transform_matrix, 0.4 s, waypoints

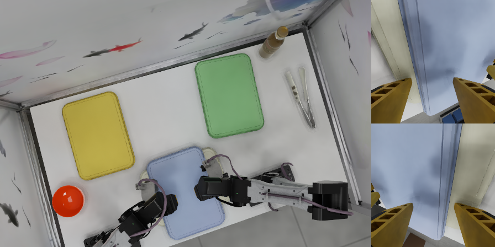R 63 -97 41, 0 35 -94, 0 -94 -35, 74. L 65 84 41, -1 -35 -94, -2 -94 35, 73. Camera 230 -65 1212, 7 -3 -100, -34 -94 0
right matrix: 1.000 -0.005 0.004 0.063 -0.006 -0.937 0.349 -0.097 0.002 -0.349 -0.937 0.041; gripper: 0.074
left matrix: 1.000 -0.022 -0.009 0.065 -0.024 -0.936 -0.352 0.084 0.000 0.352 -0.936 0.041; gripper: 0.073

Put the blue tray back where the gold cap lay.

right matrix: 1.000 -0.006 0.002 0.064 -0.006 -0.942 0.336 -0.088 -0.001 -0.336 -0.942 0.042; gripper: 0.073
left matrix: 1.000 -0.012 -0.016 0.067 -0.017 -0.944 -0.331 0.076 -0.011 0.331 -0.944 0.040
